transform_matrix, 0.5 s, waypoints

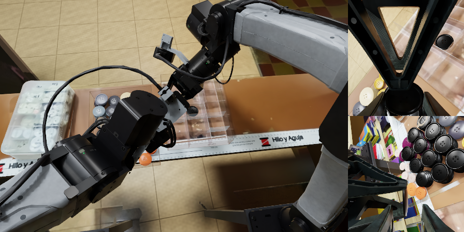R 298 9 145, -35 72 -60, 66 -27 -70, 28. L 275 35 132, 69 -35 -64, -68 -63 -38, 35. Camera 68 40 558, 41 -10 -91, -12 -99 5
right matrix: 0.669 0.658 -0.346 0.298 0.636 -0.266 0.724 0.009 0.385 -0.704 -0.596 0.145; gripper: 0.028
left matrix: 0.269 -0.676 0.686 0.275 -0.693 -0.630 -0.350 0.035 0.669 -0.381 -0.638 0.132; gripper: 0.035

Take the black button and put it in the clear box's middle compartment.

right matrix: 0.683 0.637 -0.359 0.289 0.636 -0.277 0.720 0.020 0.359 -0.720 -0.594 0.133; gripper: 0.000
left matrix: 0.269 -0.676 0.686 0.275 -0.693 -0.631 -0.350 0.035 0.669 -0.381 -0.638 0.132; gripper: 0.028
